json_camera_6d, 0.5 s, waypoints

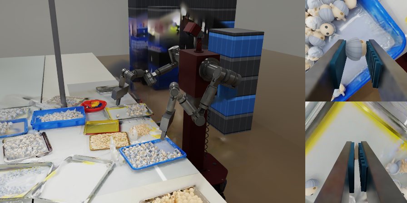R -276 16 2170, -23 78 58, 56 -38 73, 5. L 63 212 1639, -19 88 42, 32 -35 88, 23. Camera 839, 0 -94 -34
{"right": {"position": [-0.276, 0.016, 2.170], "rotation": [-0.794, -0.495, 0.353, 0.564, -0.382, 0.732], "gripper": 0.005}, "left": {"position": [0.063, 0.212, 1.639], "rotation": [-0.928, -0.305, 0.214, 0.318, -0.352, 0.880], "gripper": 0.023}}

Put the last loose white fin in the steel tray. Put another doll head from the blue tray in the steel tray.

{"right": {"position": [-0.276, 0.016, 2.170], "rotation": [-0.793, -0.497, 0.353, 0.565, -0.383, 0.731], "gripper": 0.001}, "left": {"position": [-0.038, 0.175, 1.778], "rotation": [-0.770, -0.550, 0.325, 0.552, -0.317, 0.771], "gripper": 0.013}}
